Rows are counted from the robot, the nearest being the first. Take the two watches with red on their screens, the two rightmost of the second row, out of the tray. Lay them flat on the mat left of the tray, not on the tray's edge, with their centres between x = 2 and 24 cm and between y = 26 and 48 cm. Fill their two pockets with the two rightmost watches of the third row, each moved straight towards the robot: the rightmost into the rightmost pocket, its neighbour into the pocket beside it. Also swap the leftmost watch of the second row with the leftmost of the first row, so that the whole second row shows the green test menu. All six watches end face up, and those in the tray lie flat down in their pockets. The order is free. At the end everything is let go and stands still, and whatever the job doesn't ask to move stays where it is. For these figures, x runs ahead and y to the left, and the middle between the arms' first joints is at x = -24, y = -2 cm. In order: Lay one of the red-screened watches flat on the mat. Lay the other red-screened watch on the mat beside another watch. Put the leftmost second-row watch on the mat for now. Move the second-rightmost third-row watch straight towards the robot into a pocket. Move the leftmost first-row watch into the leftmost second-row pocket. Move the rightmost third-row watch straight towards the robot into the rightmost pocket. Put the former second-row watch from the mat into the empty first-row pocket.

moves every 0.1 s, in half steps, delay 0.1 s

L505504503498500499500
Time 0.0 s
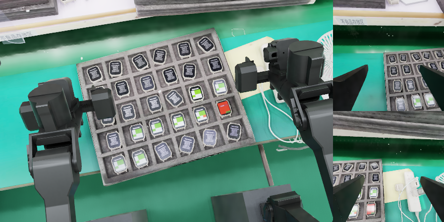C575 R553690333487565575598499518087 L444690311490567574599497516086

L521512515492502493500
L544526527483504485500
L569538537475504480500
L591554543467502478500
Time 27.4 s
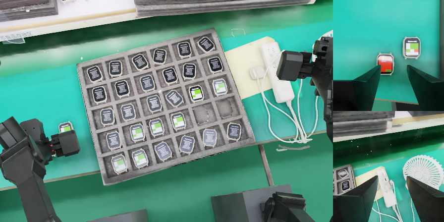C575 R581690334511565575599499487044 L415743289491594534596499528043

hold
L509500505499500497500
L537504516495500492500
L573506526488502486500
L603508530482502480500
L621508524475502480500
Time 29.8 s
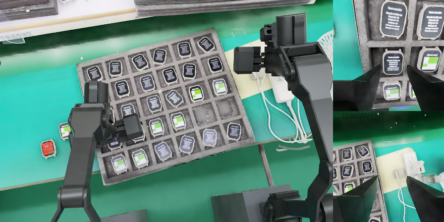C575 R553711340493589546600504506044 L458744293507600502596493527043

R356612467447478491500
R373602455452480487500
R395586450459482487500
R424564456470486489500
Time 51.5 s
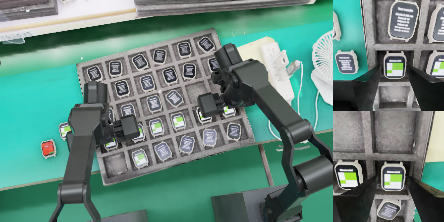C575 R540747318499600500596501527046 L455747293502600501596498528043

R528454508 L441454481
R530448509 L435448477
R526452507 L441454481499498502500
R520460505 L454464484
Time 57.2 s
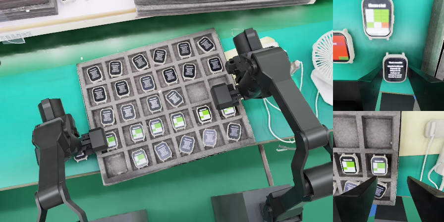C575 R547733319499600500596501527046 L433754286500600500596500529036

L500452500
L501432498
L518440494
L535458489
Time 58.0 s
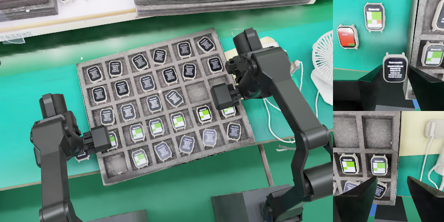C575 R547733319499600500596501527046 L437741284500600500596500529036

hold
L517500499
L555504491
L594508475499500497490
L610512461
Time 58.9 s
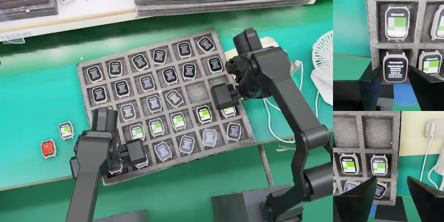C575 R547733319499600500596501527046 L460743276500600501596500528035

hold
hold
L502500501500500500490
hold
L500500500500500500504
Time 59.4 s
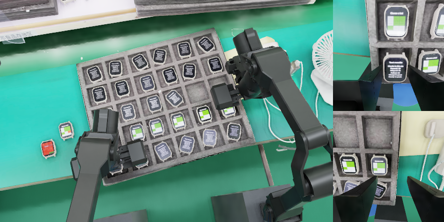C575 R547733319499600500596501527046 L460743276500600501596500528035

hold
hold
L500504500
L500510500500500500490
L500512500
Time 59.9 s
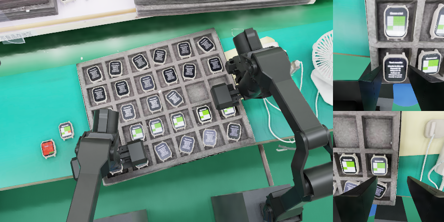C575 R547733319499600500596501527046 L460743276500600501596500528035

L500512500498502499504
L502510501
L500510500
L501510498500500500490
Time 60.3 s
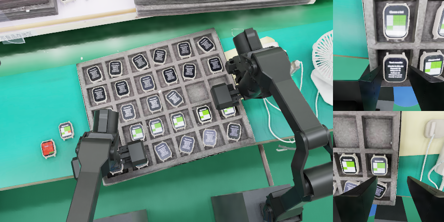C575 R547733319499600500596501527046 L460745276500600501596499527035

L500510500
L500510500
L500510500499500502504
L500510500
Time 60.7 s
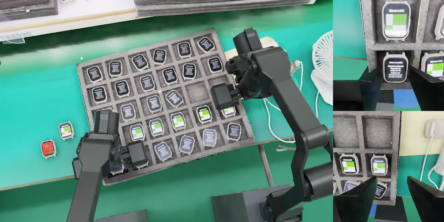C575 R547733319499600500596501527046 L460747276500600501596499527035

L501510498
L500510500
L498510499500500500490
L498506499
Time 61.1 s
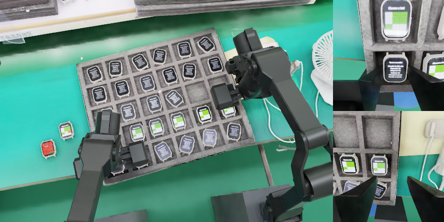C575 R547733319499600500596501527046 L460749276500600501596500527035

L500502500500500500504
hold
hold
L500500500500500500490
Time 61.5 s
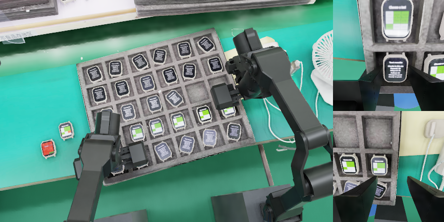C575 R547733319499600500596501527046 L460749276500600501596500528035

hold
L500500500500500500514
L500500500500500500511
L500484500500500500507
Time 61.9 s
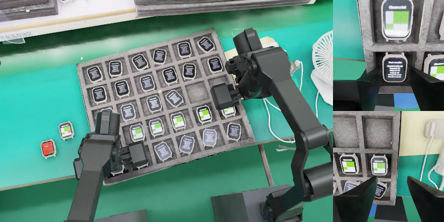C575 R547733319499600500596501527046 L460749276500600501596500528043

L500470500
L484450495
L467438489
L462434489
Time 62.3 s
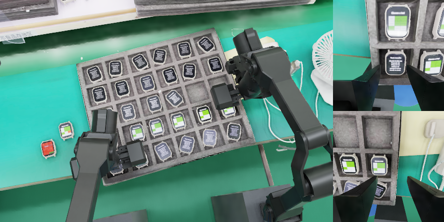C575 R547733319499600500596501527046 L458742275500600501596500528043

L467440489
L481466493
L492488498
L500500500
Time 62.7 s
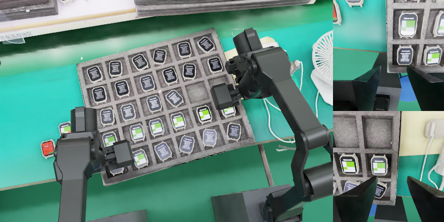C575 R547733319499600500596501527046 L453733274500600500596500527043

hold
hold
hold
hold
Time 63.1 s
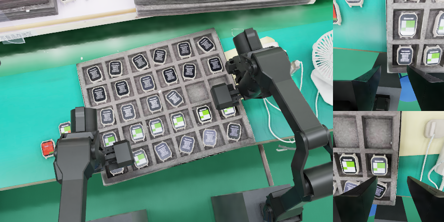C575 R547733319499600500596501527046 L453733274500600501596500527043

hold
hold
hold
hold
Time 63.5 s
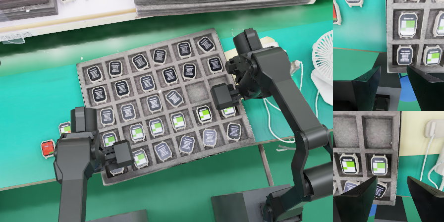C575 R547733319499600500596501527046 L453733274500600501596500527043

hold
hold
hold
hold
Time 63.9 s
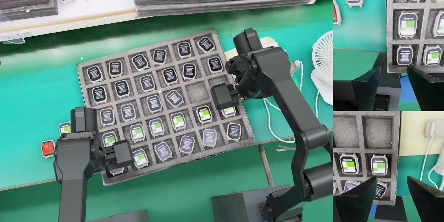C575 R547733319499600500596501527046 L453733274500600501596500527043

done
